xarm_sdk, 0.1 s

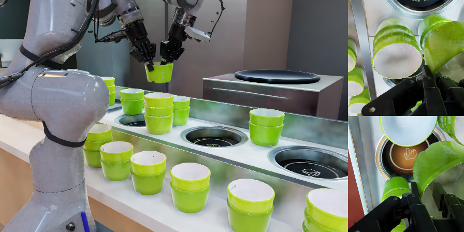R 600 -164 232, -18 34 -92, -98 -4 17, 27. L 507 -170 230, 17 -35 -92, 99 5 16, 6. Camera -308 -920 345, 76 60 -27, 62 -79 0
right.set_servo_cartesian([599.7, -164.4, 231.7, 169.4, 19.8, -91.2])
right.set_gripper_position(261)
left.set_servo_cartesian([507.0, -170.5, 230.2, 170.0, 20.6, 89.3])
left.set_gripper_position(58)

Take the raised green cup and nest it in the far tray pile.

right.set_servo_cartesian([609.8, -176.1, 256.2, 170.0, 19.5, -91.4])
right.set_gripper_position(385)
left.set_servo_cartesian([505.9, -172.2, 230.9, 170.0, 20.7, 88.9])
left.set_gripper_position(0)
